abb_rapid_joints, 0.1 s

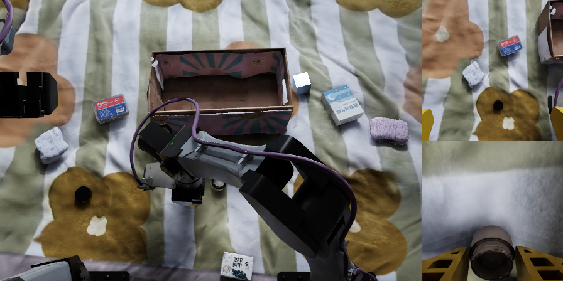R joints 52 117 72 -45 -1 -35, 213 33 26, -2 1 -100, 100 -5 -2, 33. L joints 12 78 102 -86 6 11, 277 292 353, 48 0 -87, 0 -100 0, 93. Camera -8 -4 865, 38 -1 -93, 0 -100 1
T_ROB_R: MoveAbsJ [52.5,117.5,72.1,-44.9,-1.4,-34.9], vmax, fine, tool0;
T_ROB_R: g_MoveTo 32.8;
T_ROB_L: MoveAbsJ [11.8,78.5,102.4,-85.5,5.8,10.6], vmax, fine, tool0;
T_ROB_L: g_MoveTo 93.0;

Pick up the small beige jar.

T_ROB_R: g_MoveTo 26.3;
